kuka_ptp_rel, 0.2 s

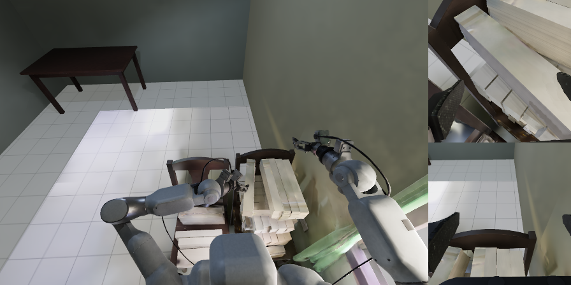R joints -36 -59 27 105 153 -35 7, 498 -350 889, 90 0 -44, 0 -100 -1, 100. L joints -50 -52 60 -119 -134 35 -41, 464 -97 613, 51 -56 -65, -75 -66 -2, 89. Camera -47 55 1485, 67 -1 -74, -4 -100 -2

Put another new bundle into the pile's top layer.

L: PTP_REL {A1 0.78, A2 6.02, A3 2.94, A4 2.83, A5 17.86, A6 4.69, A7 24.91}
L: GRIP(98.6)
